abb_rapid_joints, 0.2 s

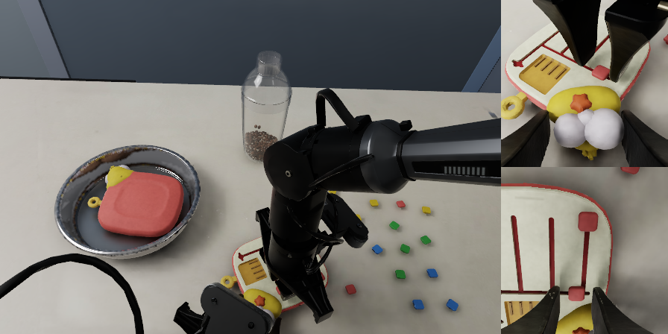R joints 51 111 -65 8 57 106, 211 -58 39, -5 0 -100, -90 -44 5, 23. L joints -83 120 -34 -65 -51 9, 171 -18 22, 74 -41 -54, -49 -87 -1, 56. Camera 0 7 509, 68 -2 -73, 3 -100 4
T_ROB_R: MoveAbsJ [50.9,111.0,-65.5,7.5,56.9,106.1], vmax, fine, tool0;
T_ROB_R: g_MoveTo 23.3;
T_ROB_L: MoveAbsJ [-83.2,120.1,-33.8,-65.1,-51.3,9.4], vmax, fine, tool0;
T_ROB_L: g_MoveTo 55.8;

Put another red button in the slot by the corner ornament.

T_ROB_R: MoveAbsJ [51.0,109.6,-65.6,7.7,57.4,106.0], vmax, fine, tool0;
T_ROB_R: g_MoveTo 23.8;
T_ROB_L: MoveAbsJ [-83.3,119.9,-34.0,-65.4,-51.0,9.6], vmax, fine, tool0;
T_ROB_L: g_MoveTo 15.9;
